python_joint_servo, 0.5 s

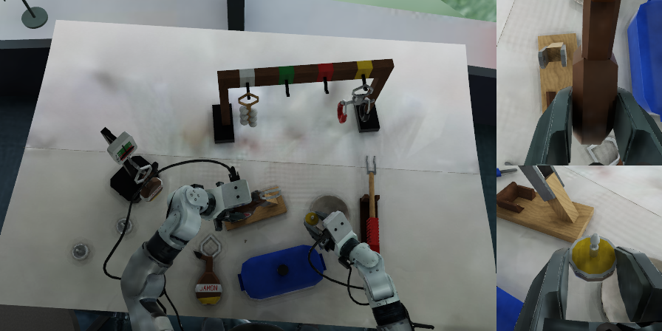R joints -26 -48 16 -1 41 25 28, 358 -121 78, 63 64 -43, 71 -71 -1, 35. L joints -77 43 -37 11 -15 58 -73, 352 53 150, 15 -62 -77, -97 -26 2, 26. Camera 73 27 1132, 37 1 -93, 6 -100 1
right.servo_j([-0.449, -0.834, 0.278, -0.019, 0.714, 0.438, 0.486])
right.gripper.move(0.035)
left.servo_j([-1.338, 0.756, -0.651, 0.184, -0.270, 1.021, -1.282])
left.gripper.move(0.026)

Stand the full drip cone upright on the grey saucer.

right.servo_j([-0.395, -0.747, 0.204, -0.029, 0.743, 0.491, 0.206])
right.gripper.move(0.024)
left.servo_j([-1.504, 0.690, -0.928, 0.409, -0.205, 1.061, -1.267])
left.gripper.move(0.014)
